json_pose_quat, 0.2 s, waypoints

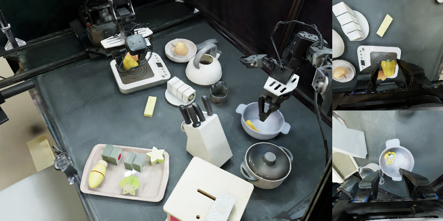R 217 -168 87, -28 -3 -96, 92 29 -28, 53. L -19 198 91, -1 -17 -98, -100 6 0, 48. Camera -290 -471 723, 33 55 -77, 86 -51 0
{"right": {"position": [0.217, -0.168, 0.087], "rotation": [0.104, -0.589, -0.796, 0.099], "gripper": 0.053}, "left": {"position": [-0.019, 0.198, 0.091], "rotation": [0.064, 0.683, -0.725, 0.059], "gripper": 0.048}}

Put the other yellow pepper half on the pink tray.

{"right": {"position": [0.213, -0.165, 0.071], "rotation": [0.106, -0.612, -0.776, 0.109]}, "left": {"position": [-0.022, 0.194, 0.076], "rotation": [0.064, 0.683, -0.725, 0.058], "gripper": 0.028}}
